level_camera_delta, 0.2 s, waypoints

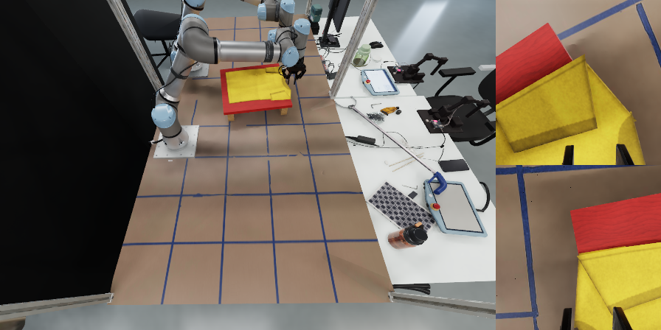R 234 784 1016, 0 100 0, -100 0 7, 33. L 190 793 1241, 0 100 1, 91 0 -42, 34. Camera 985, -3 87 50, 100 3 0

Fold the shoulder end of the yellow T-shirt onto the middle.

R505509524500501500499 L527501507499441500499
